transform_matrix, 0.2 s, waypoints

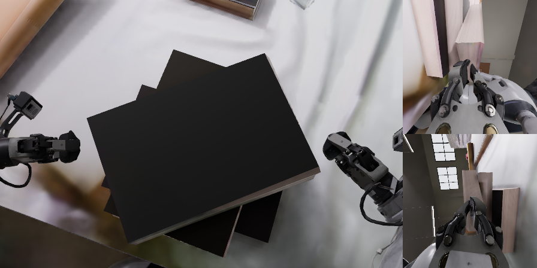R 501 -174 166, 52 85 -11, -5 -10 -99, 0. L 319 303 156, 45 -89 -9, 5 -8 100, 0. Camera 247 10 877, 24 8 -97, 33 -94 0
right matrix: 0.854 -0.054 0.517 0.501 -0.520 -0.096 0.849 -0.174 0.003 -0.994 -0.110 0.166; gripper: 0.000
left matrix: 0.890 0.048 0.453 0.319 0.456 -0.082 -0.886 0.303 -0.005 0.995 -0.095 0.156; gripper: 0.000

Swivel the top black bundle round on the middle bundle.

right matrix: 0.846 -0.057 0.530 0.472 -0.533 -0.095 0.841 -0.197 0.003 -0.994 -0.111 0.159
left matrix: 0.902 0.045 0.429 0.349 0.432 -0.075 -0.899 0.322 -0.008 0.996 -0.087 0.151
